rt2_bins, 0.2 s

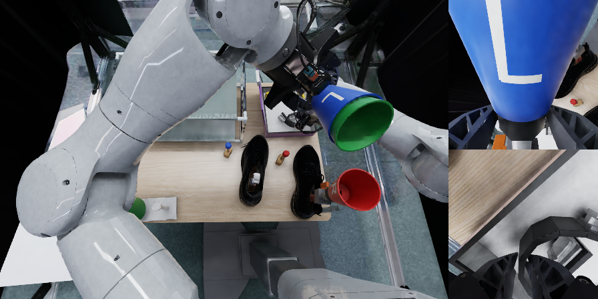R 544 -126 36, 15 -14 -98, 66 75 0, 14. L 395 12 444, -5 -71 -70, -52 62 -58, 45. Camera 165 202 792, 32 0 -95, -1 -100 0

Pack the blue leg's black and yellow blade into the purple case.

0 128 128 128 128 128 128 208 128 128 128 128 128 128 255
